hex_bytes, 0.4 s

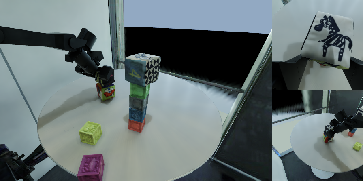R -169 258 577, 29 78 56, 89 0 -45, 61. Camera 388, 1 49 87, 100 -3 0

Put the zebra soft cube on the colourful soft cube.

7FE80781E8067F57FF506
